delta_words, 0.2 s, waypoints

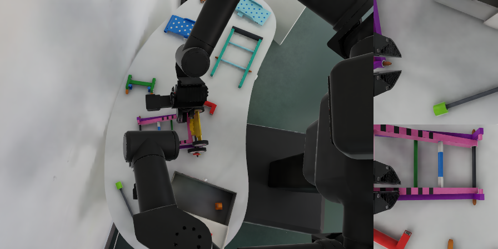R -27 895 255, -14 99 -3, -10 1 100, 12. L -165 914 83, -15 99 -1, -98 -15 -9, 23. Camera 963, 0 97 24, 100 0 0

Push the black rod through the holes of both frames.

R right 0 close 12 L near 1 tipaway 0 open 1
